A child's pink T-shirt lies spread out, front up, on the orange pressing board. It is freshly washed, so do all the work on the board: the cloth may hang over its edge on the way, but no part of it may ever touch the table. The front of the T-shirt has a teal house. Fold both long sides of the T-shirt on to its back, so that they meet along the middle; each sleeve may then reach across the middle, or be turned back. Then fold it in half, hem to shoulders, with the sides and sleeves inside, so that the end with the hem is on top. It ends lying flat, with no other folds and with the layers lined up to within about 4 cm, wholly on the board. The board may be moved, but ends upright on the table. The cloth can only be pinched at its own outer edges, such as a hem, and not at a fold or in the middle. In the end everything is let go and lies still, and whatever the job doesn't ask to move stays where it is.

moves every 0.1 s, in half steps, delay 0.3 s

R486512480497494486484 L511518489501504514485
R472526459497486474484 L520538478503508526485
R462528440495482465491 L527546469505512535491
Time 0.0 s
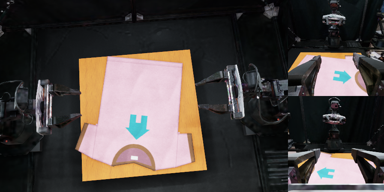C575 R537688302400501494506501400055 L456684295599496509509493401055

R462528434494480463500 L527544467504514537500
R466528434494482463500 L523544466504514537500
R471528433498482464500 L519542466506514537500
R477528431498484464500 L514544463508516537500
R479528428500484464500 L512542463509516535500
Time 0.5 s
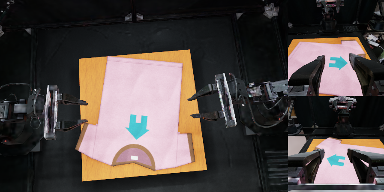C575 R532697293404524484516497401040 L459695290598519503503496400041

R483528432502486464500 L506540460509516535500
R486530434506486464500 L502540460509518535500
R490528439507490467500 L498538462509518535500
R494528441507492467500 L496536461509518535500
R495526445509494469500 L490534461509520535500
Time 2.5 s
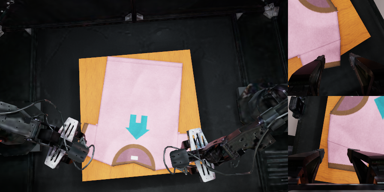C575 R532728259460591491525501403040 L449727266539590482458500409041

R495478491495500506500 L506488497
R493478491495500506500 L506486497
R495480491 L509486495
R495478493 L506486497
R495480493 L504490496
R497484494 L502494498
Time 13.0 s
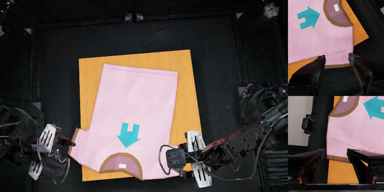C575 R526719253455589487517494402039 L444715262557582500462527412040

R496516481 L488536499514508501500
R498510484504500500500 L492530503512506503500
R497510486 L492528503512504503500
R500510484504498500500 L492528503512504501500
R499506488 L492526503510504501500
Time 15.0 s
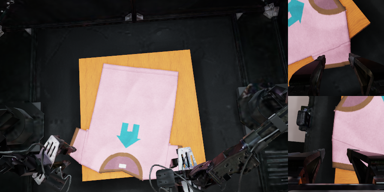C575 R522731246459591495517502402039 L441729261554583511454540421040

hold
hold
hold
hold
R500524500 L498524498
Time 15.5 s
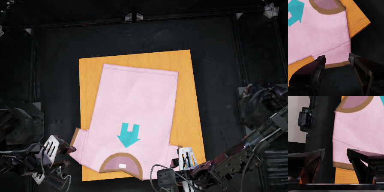C575 R523730246459591494518502402039 L441729261555583511454540421040

R500542500500498498500 L498542496500498500500
R502554500 L497548494
R504558502 L497542494
R504554504 L498534496
R504542504 L498524496
R503538506 L500520498
R503534506 L500518498
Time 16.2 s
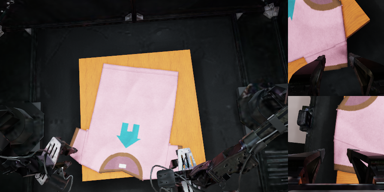C575 R522735245458590492518500402039 L441736261555583512455541420040

R503538506 L500518498
R503536506 L500518500
R503536506 L500518500
R503532506 L500516500
R505530507 L500510500
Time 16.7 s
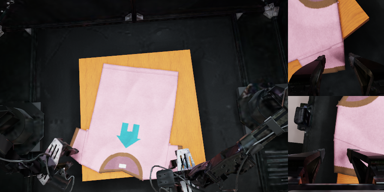C575 R522739245458590492519500402039 L441740260555583511455541421040

R503524506 L500504500
R505520507
R505520507
R505520507502498496460 L498504502500498500460
R505520507502498496460 L498502502500498500460
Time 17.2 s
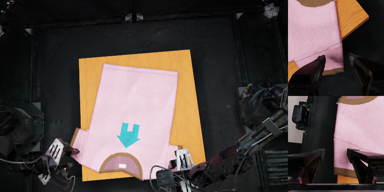C575 R522741245458590492519500402039 L441742260555583511455541421040

R505518507502500496474 L500500500500500500474
R505516509504502496488 L500500500502500500489
R505516511504502496488 L500500500502500500489
R505516511502502496488 L500498500500500500489
R505516509
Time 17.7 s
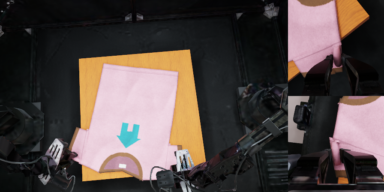C575 R522741245457590492520500402012 L441743260555583512455541420012

R505516509
R505514509
R505514509
R505514509
R505514509
R505516509
R505516509503502494490
R505514509
R505516511
R505514509
R505516511
R505514509
R505516509
R505516509 L502500498491500505490
R505514511 L500500498481500510490
R505514509 L502500498475498512490
R505514509 L502498500471496513490
R505512509502502496490 L500500500471496513490
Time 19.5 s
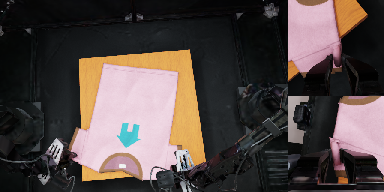C575 R522742245457590492520500402012 L440743260553584509453538420012

R505510509 L498500500470494515490
R505512511 L498502500470494515490
R507510509 L498502498470494515490
R507500511500500500490 L500492500473492511490
R509490513500500502490 L502482500473492507490
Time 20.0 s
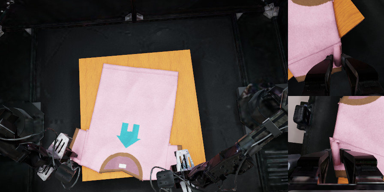C575 R522742245457590492520500402012 L440742259544590492449517415011

R510464519495500510490 L506458501474492497490
R510440523490502515490 L512438505477488490490
R506416523488502521490 L513424507479486486490
R503410526486504523490 L515420510481486484490
R505408531486504523490 L517418512483484484490
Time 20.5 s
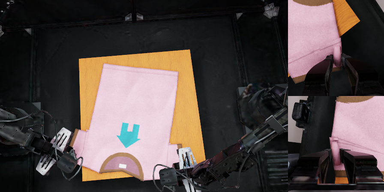C575 R524740247456589491520500402012 L440738259540589476451499413011

R505406533488504521490 L519416514483484484490
R506404537488506519490 L518414518485480486490
R510404541490508517490 L520410522485478488490
R511404549490508515490 L520410526487476489490
R513404556492508515490 L523408530489474489490
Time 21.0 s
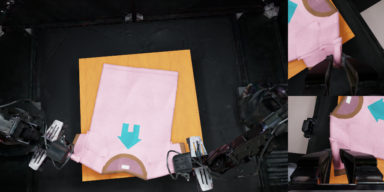C575 R526722252443581484518494402012 L442721262552580470459493409011

R516404564493508513490 L525408533491474491490
R517404568493508509490 L524408537493474491490
R516410566493506507490 L524410539493474493490
R512406560491504507490 L524414537492478495490
R511408551491502505490 L525420533492482497490
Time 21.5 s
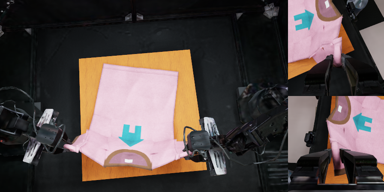C575 R530701265434574483513489401012 L447699268564572475476487404011

R509410549489500505490 L523428530492484499490
R508418543490498503490 L521436526492486501490
R506424541489498505490 L522440524490490501490
R507426535488496503490 L522440518488490501490
R507426529488496503490 L522440516488492499490
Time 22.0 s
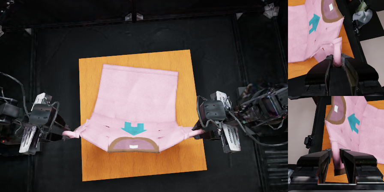C575 R534686276433572480513485402012 L450684274569570480488484402011

R508420519484494502490 L524436502486494499490
R509418509482492502490 L525432494482494498490
R510412497474490501490 L524428480476496500490
R511412489470488501490 L525426474470498499490
R507414471464486500490 L522426462464504498490
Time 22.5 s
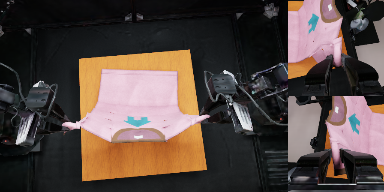C575 R537673282435570472516477404012 L453670277570568478493476403011

R502416456460486500490 L519424454458508496490
R500422436456484500490 L514430437454512495490
R502430422456482498490 L514438425454514495490
R502434418458484498490 L514442419458514496490
R503432414460484500490 L515438415460514496490
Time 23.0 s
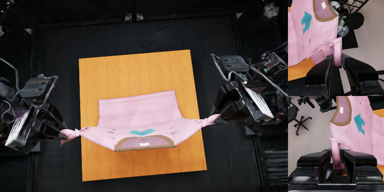C575 R540655276440560447525451416012 L457653268570558458489451414011

R504430422468486501490 L512438425468512497490
R503430434474490501490 L511440435472510495490
R499432452484492502490 L508440457482506496490
R497434468492496503490 L507440473490502497490
R496436481 L506442484
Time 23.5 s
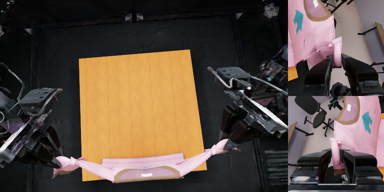C575 R541645261446546430529432433012 L458643253566545440482432429011

R497438488 L505444490
R497458492 L505464494
R499476494 L502482496
R496488496 L502494496
R499488494 L504496496
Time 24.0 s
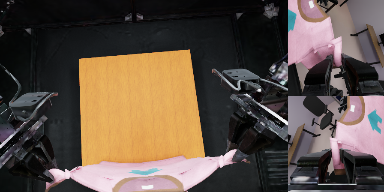C575 R541633256447543427530429437012 L459631248565541436480428433011

R496488496 L504496496
R499488494 L504496496
R498494496 L502498498
R498496496
R500496498
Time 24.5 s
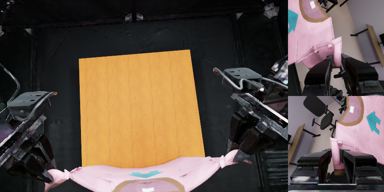C575 R541632256447543427530429437012 L459630248565541437480428433011

hold
hold
hold
hold
hold
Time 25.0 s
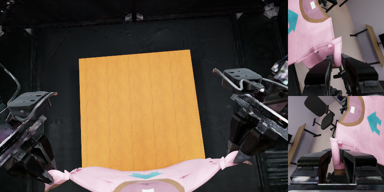C575 R541631256447542426531429437012 L459630248565541436480428434011

hold
hold
hold
hold
hold
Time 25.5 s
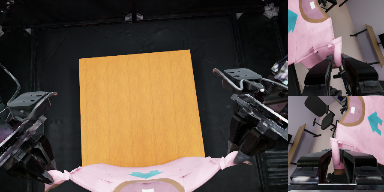C575 R541631256447542426531429437012 L459630248565541436480428434011

hold
hold
hold
hold
hold
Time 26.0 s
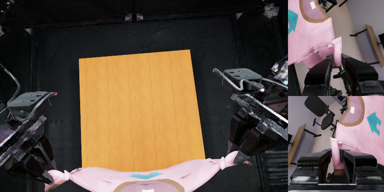C575 R541631256447542426531429437012 L459630248565541436480428434011

hold
hold
hold
hold
hold
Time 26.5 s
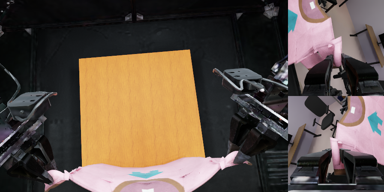C575 R541631256447542426531429437012 L459630248565541436480428434011

hold
hold
hold
hold
R499510514 L499510514
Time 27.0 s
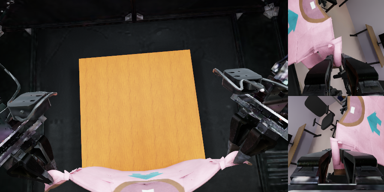C575 R541631256447542426531429437012 L459630248565541436480428434011

R497518528 L497520526
R496530540 L496526536
R496536544 L494528538
R496538542 L494532538
R496540542 L494534536
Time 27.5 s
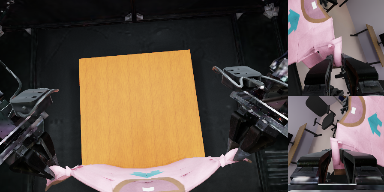C575 R541632258448541426532429438012 L459632251566540436479428433011

R496542538 L495534534
R497540534 L493534527
R497536528 L494530521
R500526516 L495520512
R501522512 L497518508
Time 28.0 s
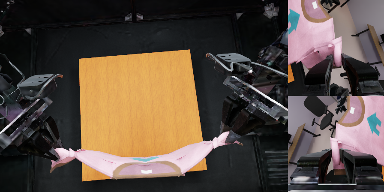C575 R540639266447541426532429437012 L459639259566540437479429433011

R501522510 L497516506
R499524514 L497516508
R501524514 L497516508
R501522512 L497516508
R501522512 L497516508
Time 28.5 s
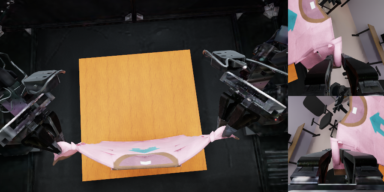C575 R540643269447541426532429438012 L458643262566540437480428433011

R501520510 L497514506
R499516508 L498508502
R500510504
R500508504
R500508502
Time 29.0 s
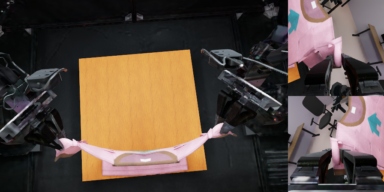C575 R540646271447541426532429438012 L458646264566540437480428433011

R500508502
R500508502
R500506502
R500504502
hold
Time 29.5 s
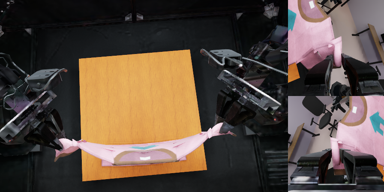C575 R540647271448542426532428438012 L458646264566540436480428434011

hold
hold
hold
hold
hold
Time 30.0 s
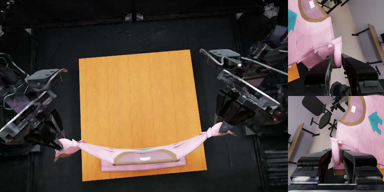C575 R540647271448542426531428438012 L458646264565540436480428434011

hold
hold
hold
hold
hold
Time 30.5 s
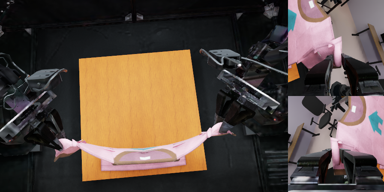C575 R540647271448542426531428438012 L458646264565540436480428434011

R498510516 L498510516
R497522532 L497522532
R495530546 L497532548
R495532550 L497532550
R495532550 L495534550
